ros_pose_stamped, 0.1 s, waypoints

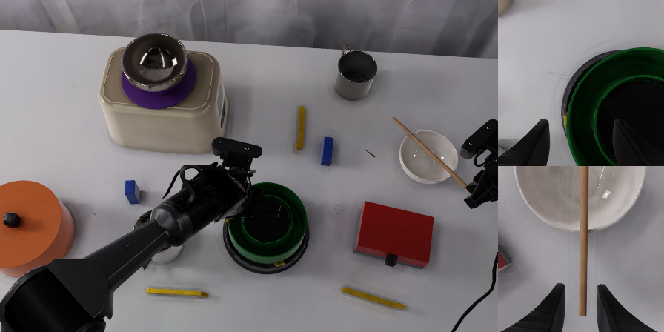R 421 -390 100, 18 16 -97, 67 -74 0, 23. L 351 53 124, 33 -7 -94, -21 -98 0, 45. Camera 5 6 981, 43 3 -90, 7 -100 0
right_pose: {position: {x: 0.4210, y: -0.3902, z: 0.1002}, orientation: {x: -0.925, y: -0.359, z: -0.113, w: 0.043}}
right_gripper: {position: 0.0228}
left_pose: {position: {x: 0.3507, y: 0.0531, z: 0.1242}, orientation: {x: 0.979, y: -0.105, z: 0.171, w: 0.016}}
left_gripper: {position: 0.0454}

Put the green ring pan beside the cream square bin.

right_pose: {position: {x: 0.4211, y: -0.3900, z: 0.0995}, orientation: {x: -0.927, y: -0.355, z: -0.113, w: 0.043}}
right_gripper: {position: 0.0242}
left_pose: {position: {x: 0.3520, y: 0.0517, z: 0.1028}, orientation: {x: 0.979, y: -0.108, z: 0.169, w: 0.024}}
left_gripper: {position: 0.0458}
